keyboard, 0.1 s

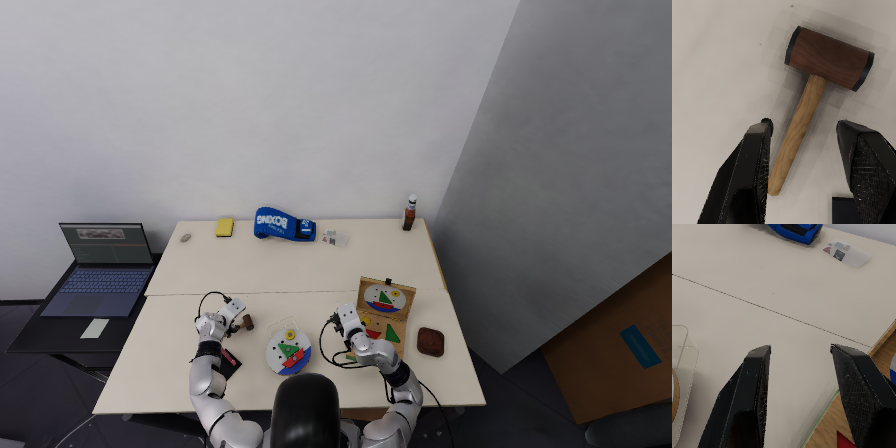R 17 840 415, -35 42 84, 91 -8 42, 34. L -356 969 432, 11 91 39, 77 17 -61, 35. Camera 1023, 0 73 69, 100 0 0

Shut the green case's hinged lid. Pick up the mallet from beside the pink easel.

R> d7 r3 w3 i1 e2 z3
